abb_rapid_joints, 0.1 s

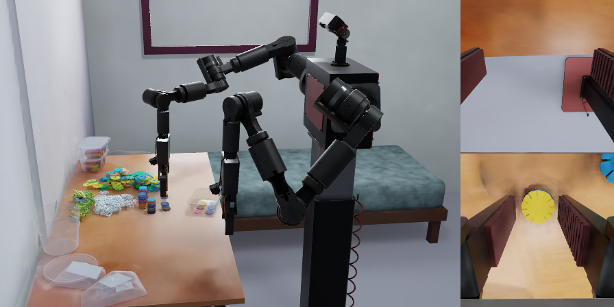R joints -14 83 53 -30 51 88 42, 579 -78 32, 3 1 -100, -10 -100 -1, 38. L joints 50 71 -95 -114 -48 141 -50, 383 458 146, 4 -1 -100, 0 -100 1, 86. Camera 514 1776 855, -10 -93 -34, -99 11 0
T_ROB_R: MoveAbsJ [-14.0,83.5,52.7,-29.7,50.9,88.2,42.0], vmax, fine, tool0;
T_ROB_R: g_MoveTo 37.9;
T_ROB_L: MoveAbsJ [49.7,71.4,-95.3,-113.7,-47.9,141.2,-49.7], vmax, fine, tool0;
T_ROB_L: g_MoveTo 85.6;

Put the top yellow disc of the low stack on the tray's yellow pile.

T_ROB_R: MoveAbsJ [-14.1,83.6,52.6,-29.8,50.8,88.1,42.0], vmax, fine, tool0;
T_ROB_R: g_MoveTo 38.7;
